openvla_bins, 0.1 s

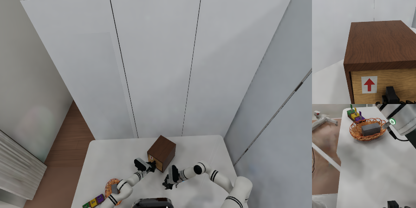R 55 535 1061, -59 57 57, -2 -72 69, 0. L -18 443 1174, 50 -8 86, 80 42 -43, 12. Camera 1271, -3 -69 -72

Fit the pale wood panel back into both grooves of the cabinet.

128 128 128 128 128 128 0 128 127 127 128 128 129 0
